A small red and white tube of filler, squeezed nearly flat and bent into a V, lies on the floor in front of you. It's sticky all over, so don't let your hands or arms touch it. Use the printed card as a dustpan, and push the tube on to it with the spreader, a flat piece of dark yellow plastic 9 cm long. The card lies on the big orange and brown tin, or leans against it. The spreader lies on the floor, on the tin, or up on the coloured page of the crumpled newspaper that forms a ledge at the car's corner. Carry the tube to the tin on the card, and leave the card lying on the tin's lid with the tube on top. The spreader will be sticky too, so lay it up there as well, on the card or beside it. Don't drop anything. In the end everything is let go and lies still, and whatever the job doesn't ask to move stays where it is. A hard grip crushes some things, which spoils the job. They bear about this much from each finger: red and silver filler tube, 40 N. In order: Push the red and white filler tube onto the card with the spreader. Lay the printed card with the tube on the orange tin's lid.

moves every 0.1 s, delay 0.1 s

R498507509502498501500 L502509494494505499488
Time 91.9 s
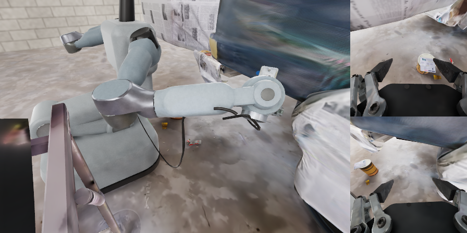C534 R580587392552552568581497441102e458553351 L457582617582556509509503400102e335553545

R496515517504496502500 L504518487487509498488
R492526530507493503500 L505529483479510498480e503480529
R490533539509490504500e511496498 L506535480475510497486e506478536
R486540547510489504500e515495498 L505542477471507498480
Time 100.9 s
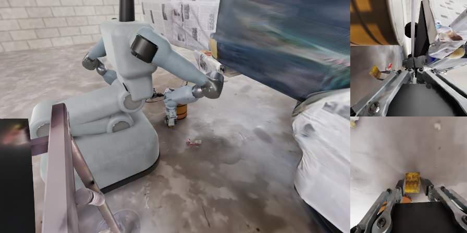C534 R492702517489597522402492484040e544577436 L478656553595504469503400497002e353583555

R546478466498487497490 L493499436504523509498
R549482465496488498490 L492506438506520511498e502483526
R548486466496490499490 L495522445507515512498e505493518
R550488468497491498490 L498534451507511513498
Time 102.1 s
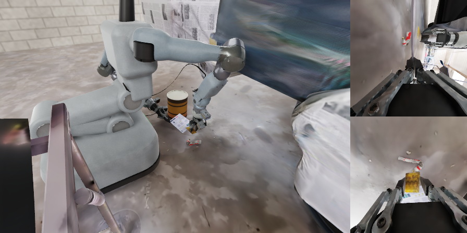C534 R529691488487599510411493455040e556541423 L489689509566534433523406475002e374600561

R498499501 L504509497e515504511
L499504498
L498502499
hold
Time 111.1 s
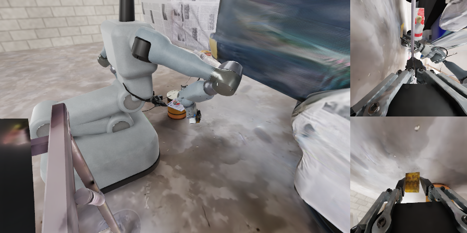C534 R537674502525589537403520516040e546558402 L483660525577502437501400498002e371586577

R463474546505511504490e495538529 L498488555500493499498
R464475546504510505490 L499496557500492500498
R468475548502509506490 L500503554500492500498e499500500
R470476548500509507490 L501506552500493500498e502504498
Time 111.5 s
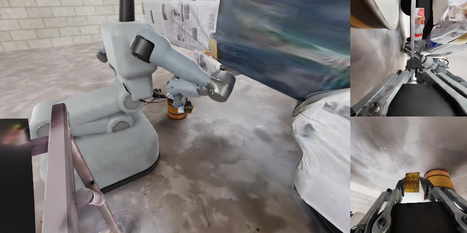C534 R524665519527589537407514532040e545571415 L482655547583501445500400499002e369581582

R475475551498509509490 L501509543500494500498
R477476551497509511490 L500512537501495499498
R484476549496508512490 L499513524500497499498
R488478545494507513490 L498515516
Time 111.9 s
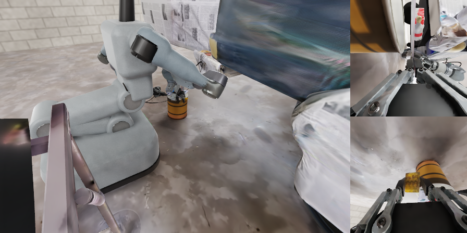C534 R513657537517594529410502543040e544578437 L483659563587501451500400498002e371583581

R496482536494506510490e506476546 L499514508
R499485529495505508490e509470539 L500513504
R505491515497502503490 L500507501
R504497507
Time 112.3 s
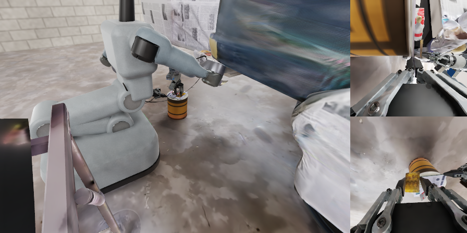C534 R510651549504598521414493550040e545572453 L482665566588501452500400498002e375587580

hold
hold
hold
hold
hold
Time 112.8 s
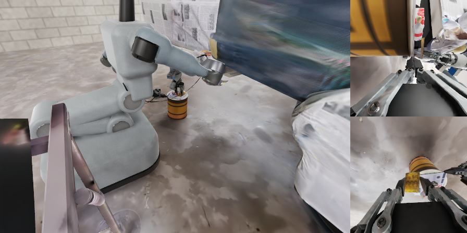C534 R510651550504598520414493550040e545571455 L482665566588501452500400498002e375588579

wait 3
R499502512 L500499500500499500522
R497504525 L500499500500499500522
R498509529e496489529 L500500500500500500517
R501514528e496486528 L500500501500500500505
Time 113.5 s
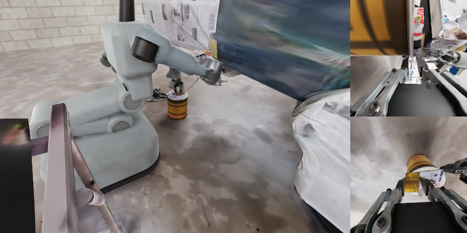C534 R508652557503598521413492549040e544571460 L482665566588500452499400499021e375587579

R508518518 L490499506
R508519510 L479498511e495488508
R506518504 L471496515e492482511
R502515502 L470493514
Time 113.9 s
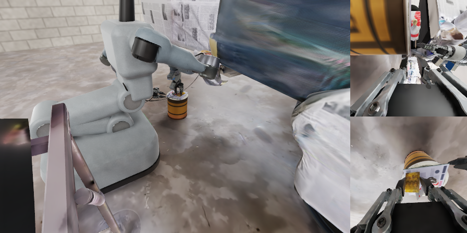C534 R510659564504598521414493550040e542569467 L478663569588499452499400499023e374585581

R502512501e500498504 L475492511
R502511501e500497504 L481492509
R503506501 L490495505
R502502501 L497498501
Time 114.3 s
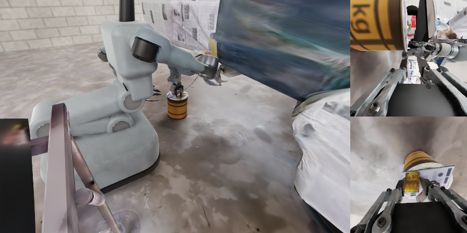C534 R510663564503598520414493550040e542569468 L469660574588500452500400499023e371579584

R501500501
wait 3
R501500500501501500515
R501500500501501500515
R500500499500500500513
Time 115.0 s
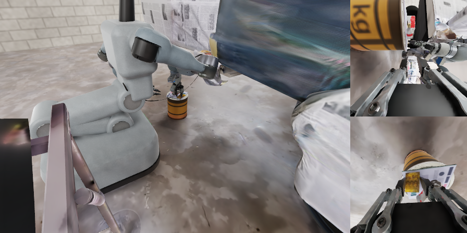C534 R511663565504598521414493550045e542569468 L468660574588500452499400499023e371579584

R499499499500500500505
R497490491
R495481484
R494478475
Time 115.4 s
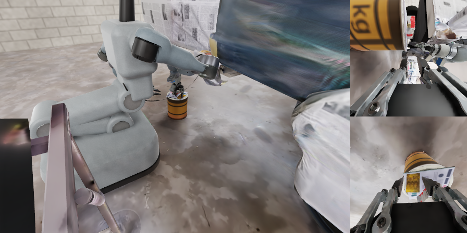C534 R510661562504598520414493550053e543569466 L468660574588500452499400499023e371579584

R492480468
R492485469
R493488475e511484487
R497493487e507486495
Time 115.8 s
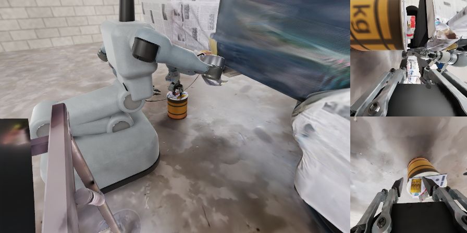C534 R507654549504598521414492551053e547566458 L468660574588500452499400499023e371579584

R501497496
hold
hold
hold
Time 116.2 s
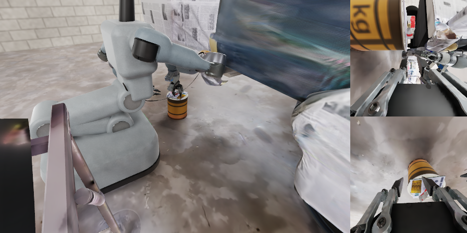C534 R507654548504598521414493550053e548563457 L468660574588500452499400499023e371579584

hold
hold
hold
hold
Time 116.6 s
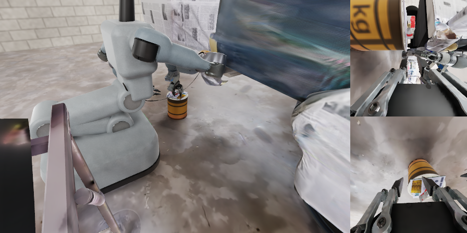C534 R507654548504598521414493550053e548563457 L468660574588500452499400499023e371579584

hold
hold
hold
hold
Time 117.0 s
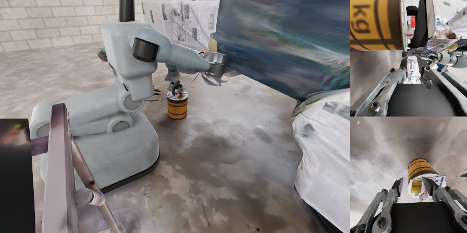C534 R507654548504598521414493550053e548563457 L468660574588500452499400499023e371579584

hold
hold
hold
hold
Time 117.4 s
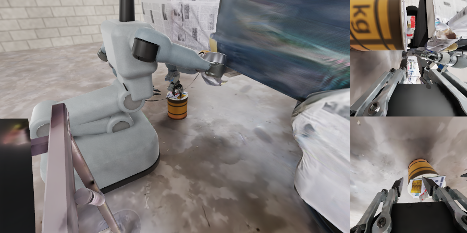C534 R507654548504598521414493550053e548563457 L468660574588500452499400499023e371579584

done
